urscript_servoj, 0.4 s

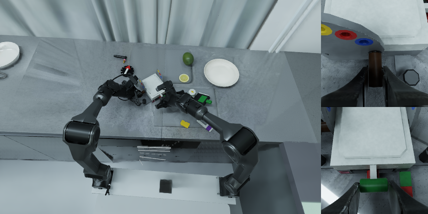R joints 44 105 -78 -9 27 11, 371 32 51, 52 39 -76, 61 -79 1, 31. L joints -4 96 -65 -46 42 77, 393 160 43, 40 -49 -77, -79 -61 -1, 13. Camera -115 28 873, 47 2 -88, 6 -100 1
servoj([0.7764, 1.8364, -1.3633, -0.1493, 0.4704, 0.1987]) # right
rq_move(174) # right
servoj([-0.0719, 1.6797, -1.1310, -0.7993, 0.7395, 1.3352]) # left
rq_move(221) # left

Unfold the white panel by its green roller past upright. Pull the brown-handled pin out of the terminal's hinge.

servoj([0.7741, 1.8348, -1.3517, -0.1407, 0.4718, 0.1923]) # right
rq_move(255) # right
servoj([-0.0753, 1.6919, -1.1361, -0.8096, 0.7442, 1.3488]) # left
rq_move(255) # left
